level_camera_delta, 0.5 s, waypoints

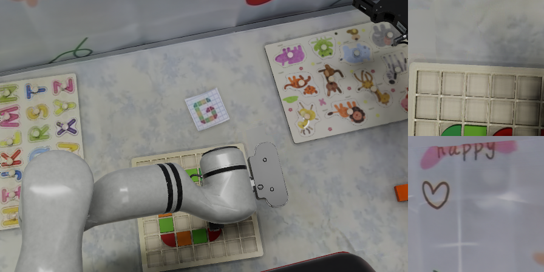R 283 737 475, -46 24 85, 88 2 47, 64. L 11 939 134, -5 100 3, 20 4 -98, 23. Camera 976, 0 96 28, 100 0 0

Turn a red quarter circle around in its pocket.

L476504508503505504498
